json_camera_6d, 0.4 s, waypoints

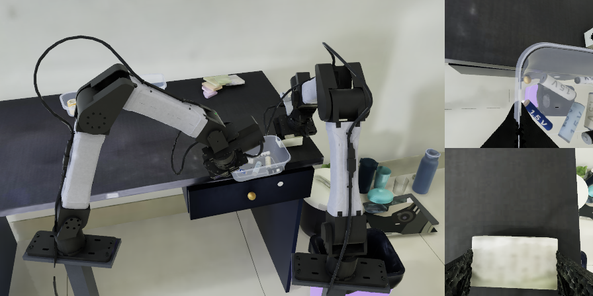R 211 -39 1368, -10 40 91, 97 -14 17, 74. L 15 48 1172, 10 25 96, 92 -39 1, 1. Camera 819, 0 -80 -60
{"right": {"position": [0.211, -0.039, 1.368], "rotation": [-0.200, -0.904, 0.377, 0.975, -0.145, 0.170], "gripper": 0.074}, "left": {"position": [0.015, 0.048, 1.172], "rotation": [-0.380, -0.887, 0.264, 0.920, -0.391, 0.008], "gripper": 0.001}}

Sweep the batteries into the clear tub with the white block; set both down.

{"right": {"position": [0.213, -0.041, 1.377], "rotation": [-0.195, -0.919, 0.344, 0.973, -0.137, 0.185], "gripper": 0.055}, "left": {"position": [-0.025, 0.029, 1.232], "rotation": [-0.331, -0.900, 0.282, 0.943, -0.329, 0.058], "gripper": 0.000}}
